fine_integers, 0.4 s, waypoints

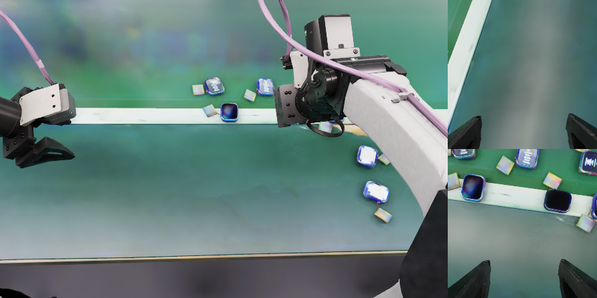R 398 -181 158, 46 6 -89, 14 -99 1, 53. L 342 230 149, 15 -59 -79, -97 -24 0, 67. Camera -7 2 715, 50 -7 -86, -4 -100 6
39810,-18112,15827,-30182,-2232,-7464,5308,34200,23045,14938,20874,-16274,7144,6685

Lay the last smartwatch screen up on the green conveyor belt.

34994,-24250,20309,-29616,-43,-10730,5430,34181,23064,14910,20903,-16314,7152,6766
